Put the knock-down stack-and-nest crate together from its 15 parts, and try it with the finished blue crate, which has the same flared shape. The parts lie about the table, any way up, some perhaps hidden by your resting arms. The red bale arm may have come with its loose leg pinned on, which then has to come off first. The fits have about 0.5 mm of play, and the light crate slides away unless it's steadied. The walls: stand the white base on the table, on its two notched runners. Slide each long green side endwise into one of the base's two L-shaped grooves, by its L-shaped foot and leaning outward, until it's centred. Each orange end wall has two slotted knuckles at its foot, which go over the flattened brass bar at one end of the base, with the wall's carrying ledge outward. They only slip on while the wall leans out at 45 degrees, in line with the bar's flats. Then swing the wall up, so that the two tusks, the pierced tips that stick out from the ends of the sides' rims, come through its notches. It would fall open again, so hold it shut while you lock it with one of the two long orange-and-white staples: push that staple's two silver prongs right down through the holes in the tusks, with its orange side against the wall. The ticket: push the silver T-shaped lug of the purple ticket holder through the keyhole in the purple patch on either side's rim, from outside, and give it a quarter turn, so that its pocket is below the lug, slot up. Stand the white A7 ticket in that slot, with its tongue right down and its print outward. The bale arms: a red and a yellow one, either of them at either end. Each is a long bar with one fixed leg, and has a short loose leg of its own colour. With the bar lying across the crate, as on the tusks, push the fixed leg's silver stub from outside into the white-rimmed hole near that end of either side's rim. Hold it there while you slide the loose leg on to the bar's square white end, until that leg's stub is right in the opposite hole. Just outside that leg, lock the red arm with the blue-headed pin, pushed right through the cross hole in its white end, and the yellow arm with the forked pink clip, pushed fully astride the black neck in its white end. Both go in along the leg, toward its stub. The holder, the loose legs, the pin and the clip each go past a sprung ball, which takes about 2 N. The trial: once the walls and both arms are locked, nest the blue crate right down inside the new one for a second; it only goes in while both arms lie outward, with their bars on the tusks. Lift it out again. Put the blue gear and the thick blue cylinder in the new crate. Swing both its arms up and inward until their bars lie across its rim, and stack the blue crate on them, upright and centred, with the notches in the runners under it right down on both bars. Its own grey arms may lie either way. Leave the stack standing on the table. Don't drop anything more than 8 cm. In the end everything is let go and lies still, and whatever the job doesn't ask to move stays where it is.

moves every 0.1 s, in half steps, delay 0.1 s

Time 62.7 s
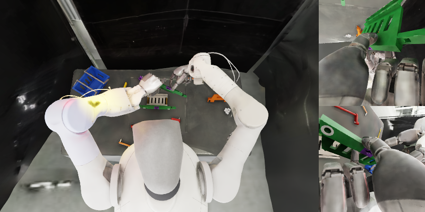C571 R518736361457561434509430429018e593684305 L503731363530586542542449575023e431643295

hold
hold
hold
L500500500500500500478
L500500500500500500478
L500500500500500500487
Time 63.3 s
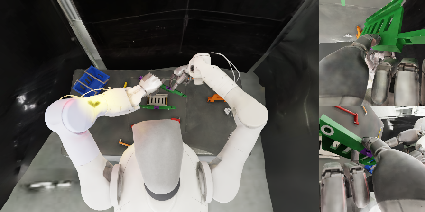C571 R518736361457561434509430429018e593684305 L503731363530586542542449575015e431643295

L500500500500500500487
L500500500500500500487
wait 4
R500500500500500500519
R500500500500500500519
R500500500500500500513
hold
hold
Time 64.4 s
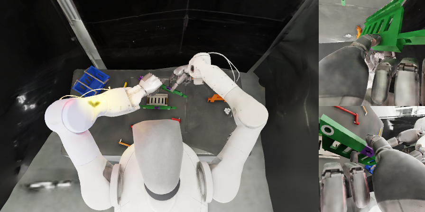C571 R518736361457561434509430429032e593683305 L503731363530586542542449575015e431643295

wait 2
R506494508
R511486515
R511482517
R509484515e486470503
R509486515e484466503
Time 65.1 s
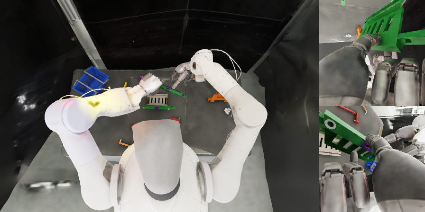C571 R521733364457561434509430429032e591682306 L503731363530586542542449575015e431643295

R511482519
R511484517
R509486515
R504492508
R500498502e496488500
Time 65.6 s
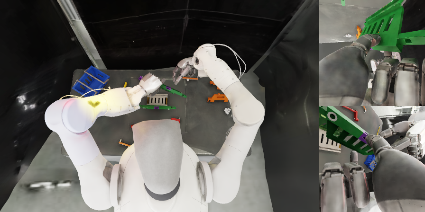C571 R523729369457561434509430429032e588678307 L503731363530586542542449575015e431643295

Re498490498
hold
hold
hold
hold
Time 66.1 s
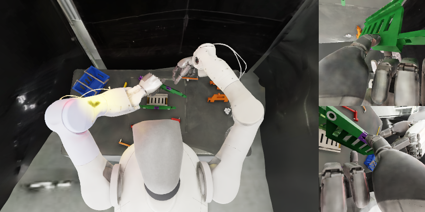C571 R523729369457561434509430429032e588678307 L503731363530586542542449575015e430644295

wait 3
R500514500498508502508 L488510505496498498490
R498528500494516506508 L475520511492496496490
R498550500487528509510 L455538517482492493490
R494568500485538511508 L439552522476488493490
R496584498481544513511e525524489 L426564530473486490490
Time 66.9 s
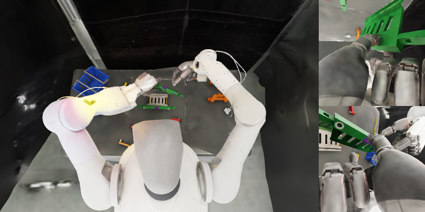C571 R522737369443554439502426433043e591681306 L495737366532588535537455581015e426648297

R494592500479548517508e523530489 L420570533469484488490
R494594500479550517510 L414572533469484488490
R492594498479552517508 L416570531469484488490
R492594498479550515500 L416572531469484488490
R494594498479548515500 L418572531469486488490
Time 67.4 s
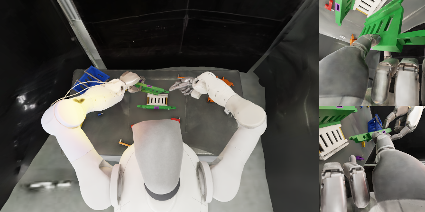C571 R520765369410532470485412454058e597693303 L471757376539591511519480596015e415667300

R494582498483538513500 L418572531469484490490
R494572496487530509500 L418572531469484490490
R496558494492518506500 L434564524473488490490
R499550490496506502500 L451556517477490491490
R498540494 L475540513484492493490
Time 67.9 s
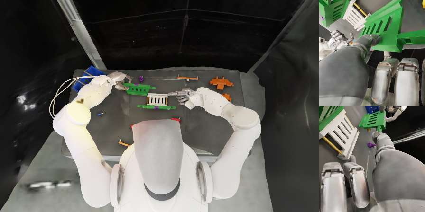C571 R519783368403522490482407467058e596703302 L451774384548588492505506600015e414684303

R498534492 L496532506490496497490
R498522494 L508518502e502528498
R498514496 L510510499e494516496
R498506498 L502504500
hold
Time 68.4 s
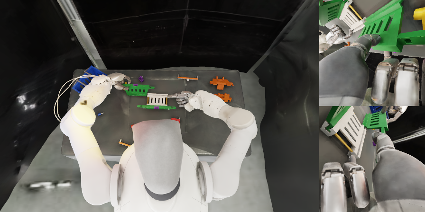C571 R519788367403522490482407468058e594707302 L451779385549587489504510599015e416692304

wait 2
R496500500
R494500500500498502500
R496500500
R494500500
R492500500
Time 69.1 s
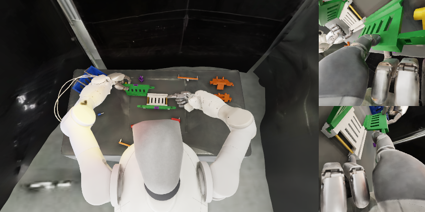C571 R518789367403521489483407467058e594707303 L451779385549587489504510599015e416692304

R494500500
hold
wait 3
L500500498500498498490
L500502498
hold
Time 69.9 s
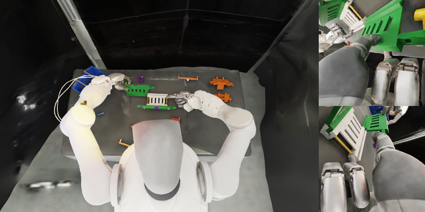C571 R517789367403521489483407467058e593707303 L451779385549586489503510599015e415692304

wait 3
L506500498
L510500499
L510500501
L510500501
L510500499
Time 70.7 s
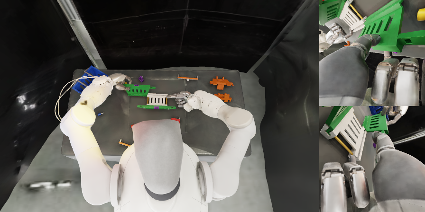C571 R517789367403521489483407467058e593707303 L453779385550586490503510599015e416692304

L510500499
L506500500
L506500500e490506493
L506500498e488506493
L504502498
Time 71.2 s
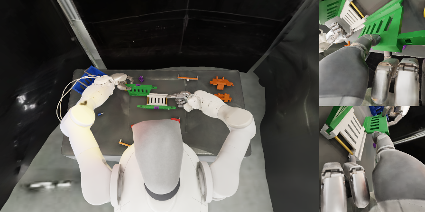C571 R517789367403521489483407467058e593707303 L455779385550586490503510599015e415692304

L508502498
L506500498
L506500498
L506500500
L508500500
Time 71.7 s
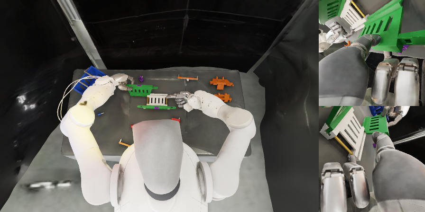C571 R517789367403521489483407467058e593707303 L457779384550586490503510599015e415692303

L508500500
L508500500
L506500498
hold
hold
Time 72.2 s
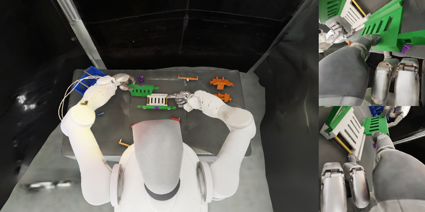C571 R517789367403521489483407467058e593707303 L459779384550586490503510599015e416692304

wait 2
L512500499502498500490
L524500497
L522500497
L524500497
L528500498500498500490
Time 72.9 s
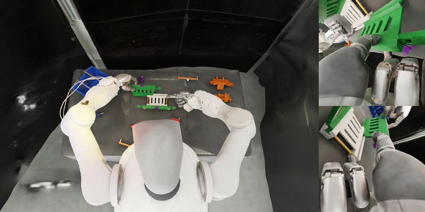C571 R517789367403521489483407467058e593707303 L463779384549586491502509600015e416691304

L526500498
L524500497
L528500498
L526500498
L524500497
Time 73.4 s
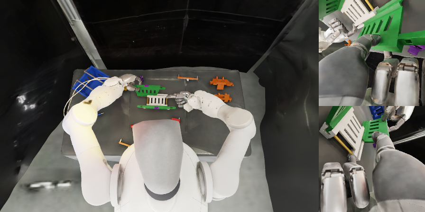C571 R517789367403521489483407467058e593707303 L470779383550586491501509600014e418691305

L526500498
L524500499
L522500499
L522500499
L520500497
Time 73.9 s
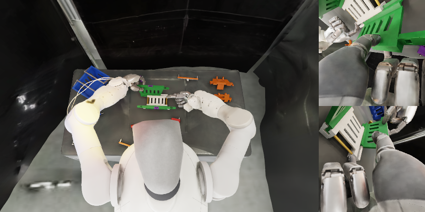C571 R517789367403521489483407467058e593707303 L476779383549586491501509600014e420691306

L516500499
L516500499
L516500499
L514500499
L512500499
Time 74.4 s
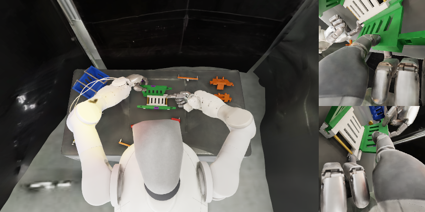C571 R517789367403521489483407467058e593707303 L480779383549586491501509600014e422691307

L512500499
L512500499
L508500500
L508500500
L508500498
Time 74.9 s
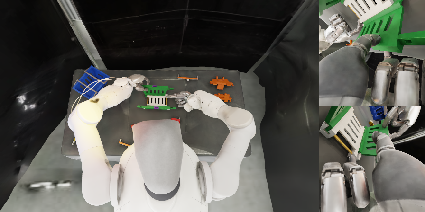C571 R517789367403522489483407467058e593707303 L483779383549586491501509600014e423691307

L508500498
L508500498
L510500499
L510500501
L510500501
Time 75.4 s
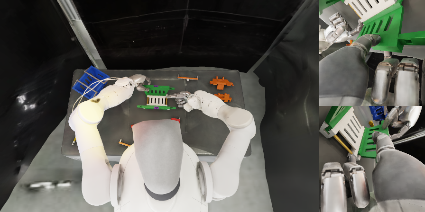C571 R517789367403521489483407467058e593707303 L485779383549586491501509600014e424691308

L508500498
L508500498
L508500498
L506500500
hold
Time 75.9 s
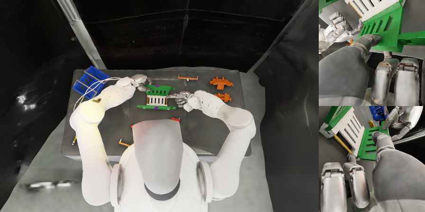C571 R517789367403521489483407467058e593707303 L486779383549587491501509600014e425691308

hold
hold
L504500498
L506500498
hold
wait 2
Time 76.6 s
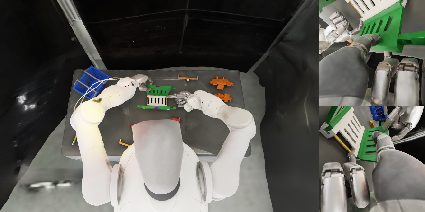C571 R517789367403521489483407467058e593707303 L487779383550586491501509600014e425691308

hold
L500500500500500500514
L500500500500500500510
L500500500500500500505
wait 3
L500500500500500500516
